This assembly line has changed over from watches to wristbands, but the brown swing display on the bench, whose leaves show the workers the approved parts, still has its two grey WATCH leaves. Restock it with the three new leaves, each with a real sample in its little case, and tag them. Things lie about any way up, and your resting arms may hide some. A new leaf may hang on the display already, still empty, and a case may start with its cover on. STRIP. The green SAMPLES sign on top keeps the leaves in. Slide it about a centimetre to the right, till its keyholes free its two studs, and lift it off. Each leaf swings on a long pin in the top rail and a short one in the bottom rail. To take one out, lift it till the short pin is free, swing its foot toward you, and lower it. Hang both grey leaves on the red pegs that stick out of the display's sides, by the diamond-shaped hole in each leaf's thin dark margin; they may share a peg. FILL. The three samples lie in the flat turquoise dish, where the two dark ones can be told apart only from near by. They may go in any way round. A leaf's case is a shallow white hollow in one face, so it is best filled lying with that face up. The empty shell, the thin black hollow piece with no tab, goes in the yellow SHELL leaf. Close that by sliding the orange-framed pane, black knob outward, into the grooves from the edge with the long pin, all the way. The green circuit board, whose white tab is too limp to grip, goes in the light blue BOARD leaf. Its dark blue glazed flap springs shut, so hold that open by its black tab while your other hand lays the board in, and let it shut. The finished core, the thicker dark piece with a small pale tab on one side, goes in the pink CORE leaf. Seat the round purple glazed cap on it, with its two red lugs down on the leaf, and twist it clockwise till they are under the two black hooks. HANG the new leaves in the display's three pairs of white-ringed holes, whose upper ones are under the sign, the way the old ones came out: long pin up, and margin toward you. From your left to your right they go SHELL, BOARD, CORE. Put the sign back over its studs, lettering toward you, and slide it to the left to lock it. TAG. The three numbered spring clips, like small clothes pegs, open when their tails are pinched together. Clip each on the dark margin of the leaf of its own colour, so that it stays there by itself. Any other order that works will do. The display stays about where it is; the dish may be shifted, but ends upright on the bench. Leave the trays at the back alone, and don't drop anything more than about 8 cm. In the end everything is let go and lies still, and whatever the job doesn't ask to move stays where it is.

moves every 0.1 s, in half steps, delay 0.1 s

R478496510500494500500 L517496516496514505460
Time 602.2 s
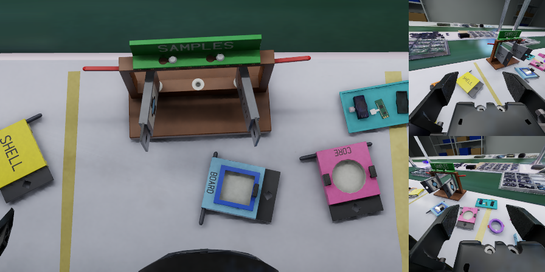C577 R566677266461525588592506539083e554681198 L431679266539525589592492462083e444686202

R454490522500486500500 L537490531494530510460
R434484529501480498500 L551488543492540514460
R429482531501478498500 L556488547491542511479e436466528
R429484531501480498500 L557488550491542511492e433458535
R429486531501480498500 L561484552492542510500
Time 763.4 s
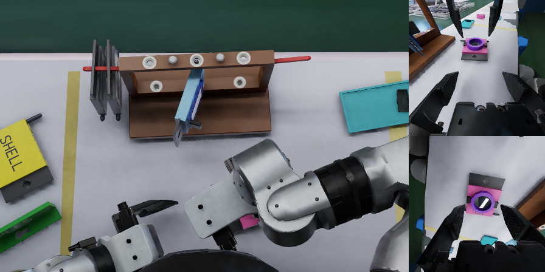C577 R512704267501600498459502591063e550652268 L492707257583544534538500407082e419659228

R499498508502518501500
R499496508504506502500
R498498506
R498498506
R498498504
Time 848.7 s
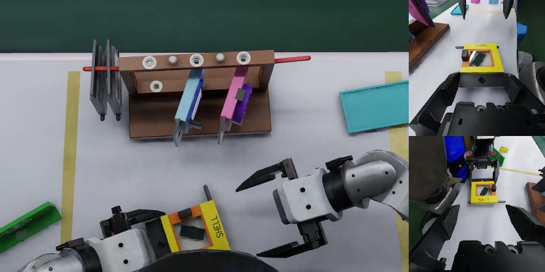C577 R509697262414546477474499597082e576655242 L486708254579554529532505405072e419659217

R493438553498520504500 L495468522534494508490
R493440553499520502500 L490474520535494510490
R492438555499520502500 L487476521535494510490
R495440554499520502500 L487476521533494509490
R496440557499520502500 L484476522533494509490
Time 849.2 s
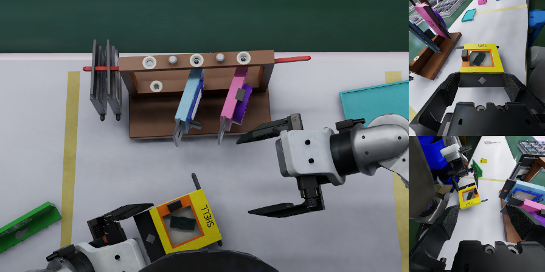C577 R507684274411544489488500599082e575650245 L482705258571554545535528411072e418653217

R497440559499522502500 L483476521533494509490
R497440559499522502500 L483476521533494509490
R499440560499522502500e491494516 L483474521533492509490
R498438562501522503500e490496520 L480476522533492509490
R498438562501522503500 L480478522532492511490e501494487
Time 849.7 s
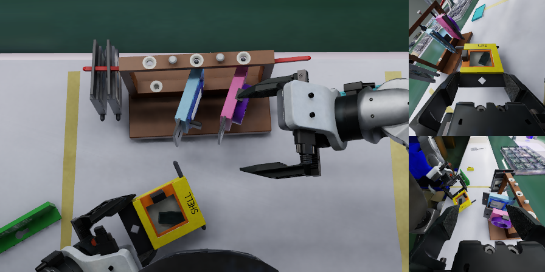C577 R506672285410543501501501600082e574646248 L477703261563550560536549421072e417649217

R499436565501522503500 L477480523532492511490e502498486
R497436564501524503500 L476478527533490514490
R498438562501522503500 L478478526531490513490
R503460540499516502500 L474480526534488517490
R505482524499510502500 L472478530537486520490
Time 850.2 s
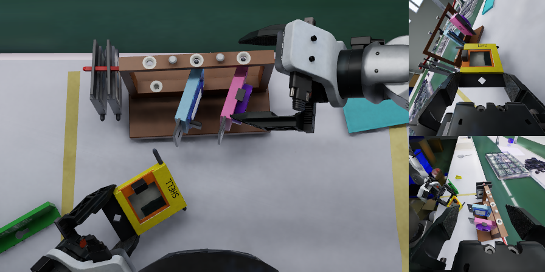C577 R504660297410543512514501599082e571644253 L471700265552543574535568436072e418649214

R504492510 L473476534538484523490
R503490508 L475478533537482526490
R501492507 L483480534534482527490
R502490505 L490480535533482531490
R502492505 L502484538529482534490e529588473
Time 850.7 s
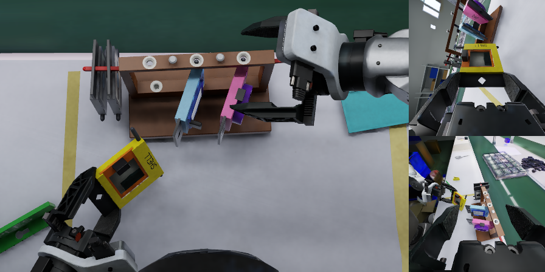C577 R505660298411543514516502599082e570643253 L466697273533530589526588460072e420657211

R501496503 L510486539527482535490e539600484
R501498503 L519488543522486535490
L521492539517490533490
L518496534512490529490
L513498521507494520490
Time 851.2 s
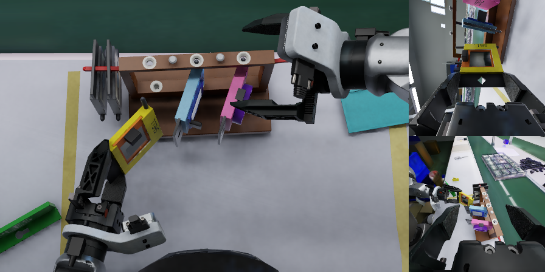C577 R505659298411542515517501599082e570643253 L469695283517523596508597475072e427675211

L507496518505496513490
L506496518504500506490
L507492520
L506492518504500502490e512512503
L505492515e513514499
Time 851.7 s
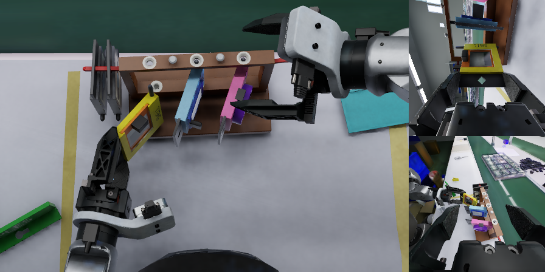C577 R505659298411542515517501599082e570643253 L470697286514525596502597475072e430680215

L504488517506500502490
L502488516507500503490
L504488517506500500490
L505488515506500500490
L504488510
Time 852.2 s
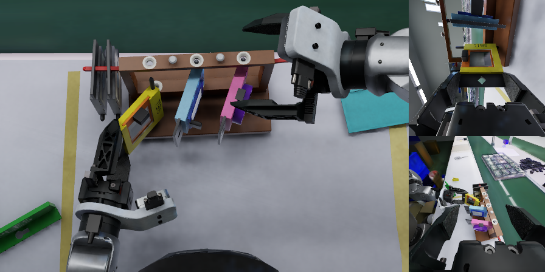C577 R505659298411542515517501599082e570643253 L470697289513524596501597475072e432681215

L504488506
L503488503
L503488503
L503488503
L503488503
L503490503
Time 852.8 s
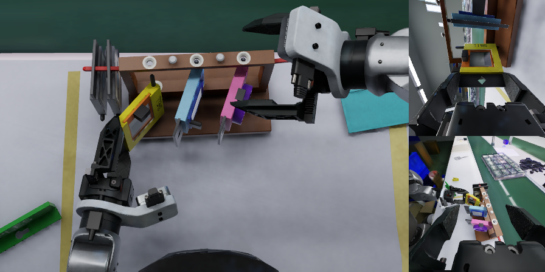C577 R505659298411542515517501599082e570643253 L470696289513523596501597476072e432682216

L502494501
hold
hold
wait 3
L497496507498498499490
L496494514497496501490
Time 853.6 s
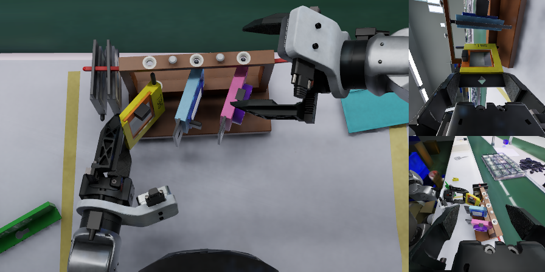C577 R505659298411542515517501599082e570643253 L470695290513522597501597477072e432682216

L495496511
L496498505
hold
L498494504
L498486504
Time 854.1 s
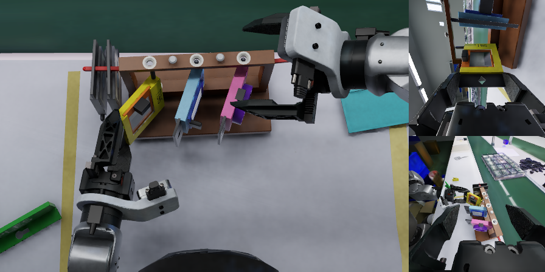C577 R505659298411542515517501599082e570643253 L470694291512523596501597476072e432683218

L498480506
L498480506
L498486506
L498490504
hold
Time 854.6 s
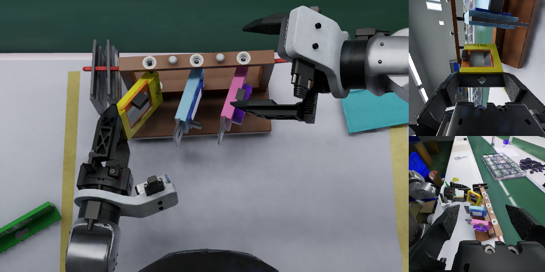C577 R505659298411542515517501599082e570643253 L470691292512524596502597476072e432683219

hold
hold
L499492502
L499486502
L500486504509500499490
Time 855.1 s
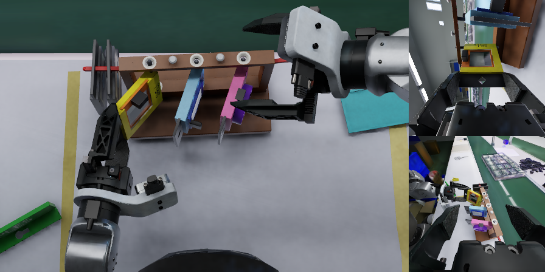C577 R505659298411542515517501599082e570643253 L470690292512524596501597476072e432683219

L499492508517500501490
L499500513532500501490
L501508513539500501490
L501514509529500499490
L500508506515500500490
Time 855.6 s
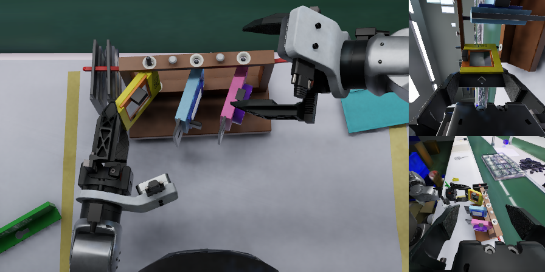C577 R505659298411542515517501599082e570643253 L470691294511504599500600496072e433683218

L499506502
L499510502
L499514502
L500518500
L500518500
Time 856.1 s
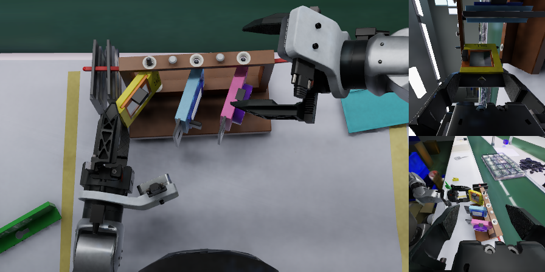C577 R505659298411542515517501599082e570643253 L470692295511501599500600499072e434684218

L500518500
L498518499
L498518499
L498514499
L500510500
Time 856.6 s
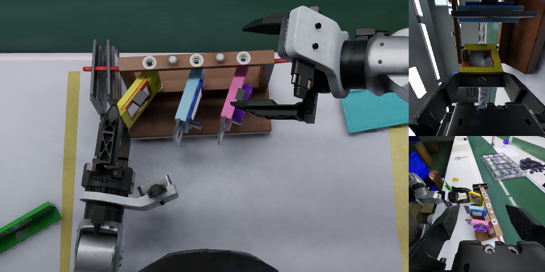C577 R505659298411542515517501599082e570643253 L470694295511501599500600499072e435684217

L500506500
L500506500
L500506500
L500506500
L500506500
L498506499
L498506499
L500504500
hold
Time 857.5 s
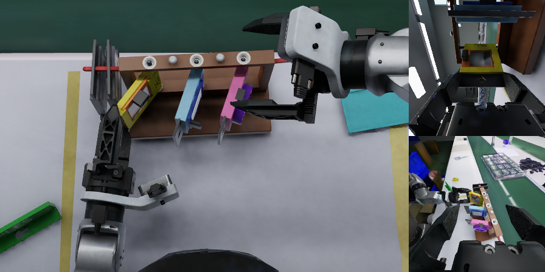C577 R505659298411542515517501599082e570643253 L470694295511501599500600498072e435685217

hold
hold
hold
L501500498498500499514
L501500498498500499512
L501500498500502500510
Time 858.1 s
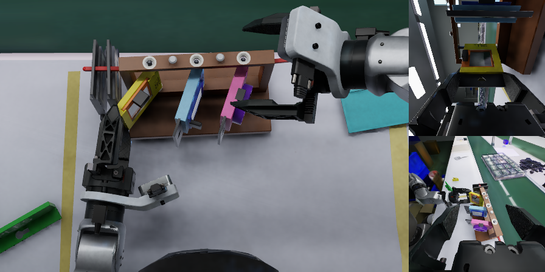C577 R505659298411542515517501599082e570643253 L470695295511503599500600497081e435685217

L502496501
hold
hold
hold
L496498488
L496498474
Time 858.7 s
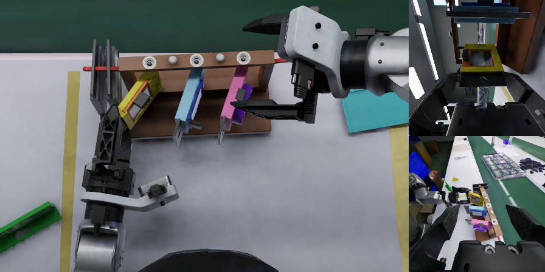C577 R505659298411542515517501599082e570643253 L470695294512502599500600498082e434684216

L496496464
L498492462
L497492460499500497500
L498492458
L488488462486502486500
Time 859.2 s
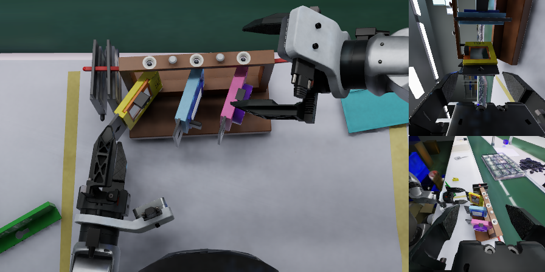C577 R505659298411542515517501599082e570643253 L468695286511504599501600496082e432680211

L478486465474502478500
L470488472467502471500
L471492477466502468500
L468496478466502468500
L467498480466502466500e473418476
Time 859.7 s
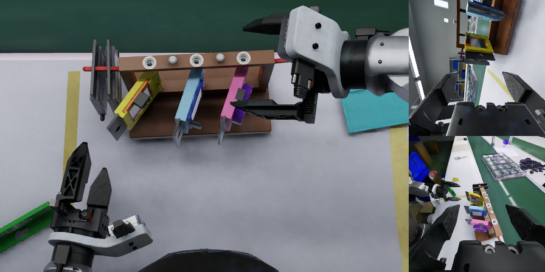C577 R505659298411542515517501599082e570643253 L461694279515525596516595473082e425667205

L466498483466502466500e482416475
L464494487468502467500
L462494488470504468500
L457494489470502468500
L453494487472502469500
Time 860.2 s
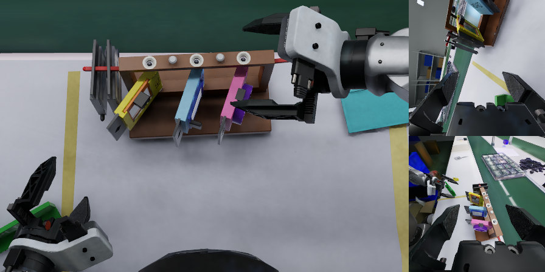C577 R505659298411542515517501599082e570643253 L453697272524547585536577447082e422650200

L452494484471502471500
L448496480469502470500
L443498476469504470500
L439498474469504470500
L436500471469502470500
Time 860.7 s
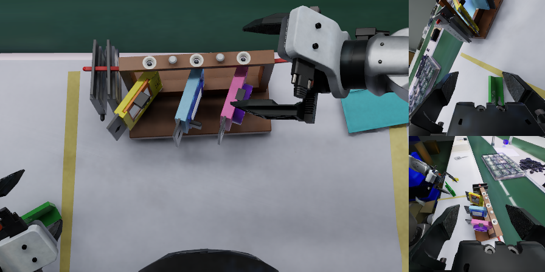C577 R505659298411542515517501599082e570643253 L443698267539560569547552428082e422643199

L434502470467502471500
L431504469467502471500
L434504470470502472500
L441506471473500476500
L448508474478500480500
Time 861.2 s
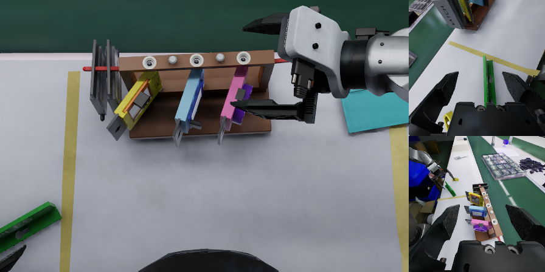C577 R505659298411542515517501599082e570643253 L432699260557565551550522416082e420644203

L462506482486498488500
L468506482487496490500
L473504482486498492500
L471504486488496493500
L475502487490496494500
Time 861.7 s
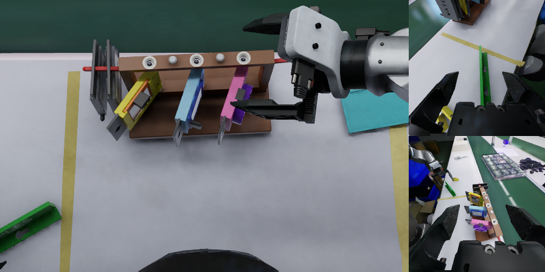C577 R505659298411542515517501599082e570643253 L427701256564565542549509413082e419647207

L479502489492496494500
L480502491493496495500
L480502491493496495500
L480502491493496495500
L478502491493496497500
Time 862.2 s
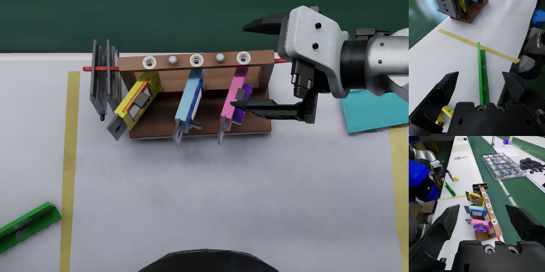C577 R505659298411542515517501599082e570643253 L425701254567564538548502412082e419650208

L482502492496494498500
L486500496498494499500
L489498500
L491498501
L488498502
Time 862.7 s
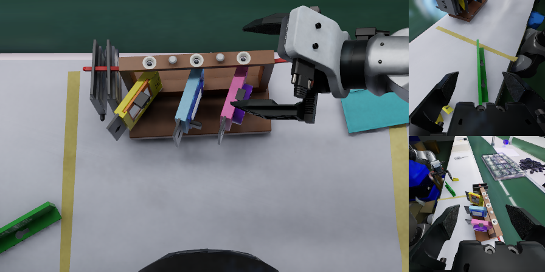C577 R505659298411542515517501599082e570643253 L424702253568564537548500412082e419651209

L490496502
L493498501
L496498500
L497498503
hold
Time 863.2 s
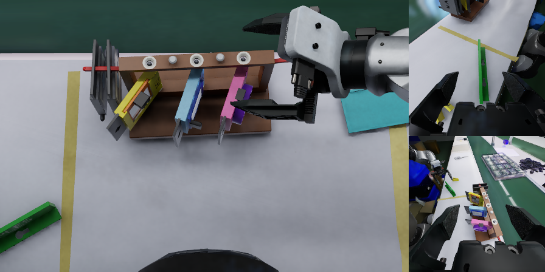C577 R505659298411542515517501599082e570643253 L423702254567564539550500413082e419651209

hold
hold
L505506504498500499460
L510512508496498498460
L521524511496500500460
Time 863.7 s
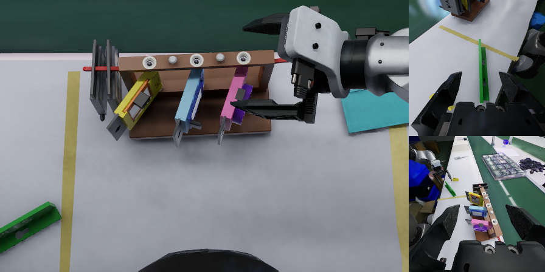C577 R505659298411542515517501599082e570643253 L423702255567563540551500414049e419652209

L528532510496500500480
L531532509496502500492
L527528509
L524526506
L515518500
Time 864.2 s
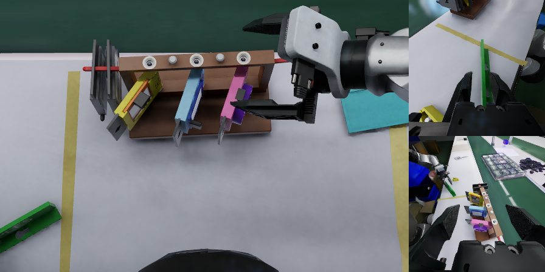C577 R505659298411542515517501599082e570643253 L428707258566564539551500414030e419653210

L514516497
L513514501
L513514501
L513512501
L512512498
